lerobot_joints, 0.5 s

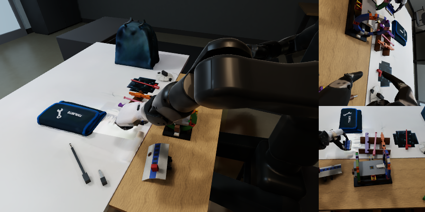R joints -4 -61 26 -40 -18 18 -20, 361 -213 190, 58 57 -57, 64 11 76, 31, tips 9 88 177, 9 141 189, -6 89 119, -24 94 123, -44 99 121. L joints -95 39 -132 10 -66 11 31, 576 167 85, 7 -37 -93, 100 1 7, 62, tips -14 88 177, -13 170 180, 3 103 116, 23 104 115, 41 111 118. Camera 312 608 570, 28 -72 -63, -93 -36 0
{"right_j1.pos": -3.5, "right_j2.pos": -61.3, "right_j3.pos": 25.8, "right_j4.pos": -39.6, "right_j5.pos": -17.8, "right_j6.pos": 17.8, "right_j7.pos": -19.6, "right_grip.pos": 38, "right_thumb_x.pos": 8.9, "right_thumb_y.pos": 88.1, "right_thumb_z.pos": 177.0, "right_index_x.pos": 9.1, "right_index_y.pos": 140.8, "right_index_z.pos": 189.3, "right_middle_x.pos": -5.8, "right_middle_y.pos": 89.1, "right_middle_z.pos": 118.7, "right_ring_x.pos": -24.1, "right_ring_y.pos": 94.1, "right_ring_z.pos": 123.4, "right_little_x.pos": -43.8, "right_little_y.pos": 98.6, "right_little_z.pos": 121.4, "left_j1.pos": -95.3, "left_j2.pos": 39.4, "left_j3.pos": -132.1, "left_j4.pos": 9.9, "left_j5.pos": -65.9, "left_j6.pos": 10.9, "left_j7.pos": 30.6, "left_grip.pos": 70, "left_thumb_x.pos": -14.2, "left_thumb_y.pos": 87.6, "left_thumb_z.pos": 176.9, "left_index_x.pos": -12.8, "left_index_y.pos": 169.8, "left_index_z.pos": 179.8, "left_middle_x.pos": 3.4, "left_middle_y.pos": 103.4, "left_middle_z.pos": 116.2, "left_ring_x.pos": 22.6, "left_ring_y.pos": 103.8, "left_ring_z.pos": 115.3, "left_little_x.pos": 40.6, "left_little_y.pos": 111.5, "left_little_z.pos": 117.8}

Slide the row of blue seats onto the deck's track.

{"right_j1.pos": -12.3, "right_j2.pos": -54.9, "right_j3.pos": 26.6, "right_j4.pos": -46.1, "right_j5.pos": -35.2, "right_j6.pos": 23.8, "right_j7.pos": 0.0, "right_grip.pos": 36, "right_thumb_x.pos": 8.9, "right_thumb_y.pos": 88.1, "right_thumb_z.pos": 177.0, "right_index_x.pos": 9.1, "right_index_y.pos": 140.9, "right_index_z.pos": 189.3, "right_middle_x.pos": -5.8, "right_middle_y.pos": 89.2, "right_middle_z.pos": 118.7, "right_ring_x.pos": -24.1, "right_ring_y.pos": 94.1, "right_ring_z.pos": 123.3, "right_little_x.pos": -43.8, "right_little_y.pos": 98.6, "right_little_z.pos": 121.4, "left_j1.pos": -95.3, "left_j2.pos": 48.1, "left_j3.pos": -128.7, "left_j4.pos": -3.0, "left_j5.pos": -63.1, "left_j6.pos": 3.7, "left_j7.pos": 40.8, "left_grip.pos": 19, "left_thumb_x.pos": -14.2, "left_thumb_y.pos": 87.5, "left_thumb_z.pos": 176.9, "left_index_x.pos": -12.8, "left_index_y.pos": 169.8, "left_index_z.pos": 179.8, "left_middle_x.pos": 3.4, "left_middle_y.pos": 103.4, "left_middle_z.pos": 116.2, "left_ring_x.pos": 22.6, "left_ring_y.pos": 103.8, "left_ring_z.pos": 115.3, "left_little_x.pos": 40.6, "left_little_y.pos": 111.5, "left_little_z.pos": 117.8}
